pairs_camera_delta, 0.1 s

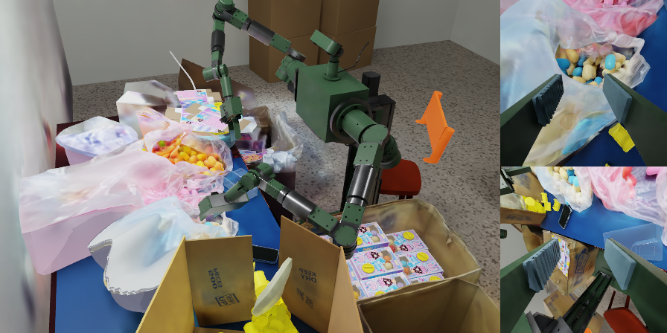R -59 -122 1936, 17 98 -6, -34 11 93, 54. L -145 171 1648, -50 44 74, 80 -10 60, 50. Camera 1286, 0 -83 -56

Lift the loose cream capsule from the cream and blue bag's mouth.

R: position x=-1 y=+49 z=-36 rotation rx=-2.5 ry=+0.8 rz=-4.9 grip=-2 | L: position x=-23 y=+25 z=+38 rotation rx=-1.7 ry=+8.5 rz=+1.4 grip=-1
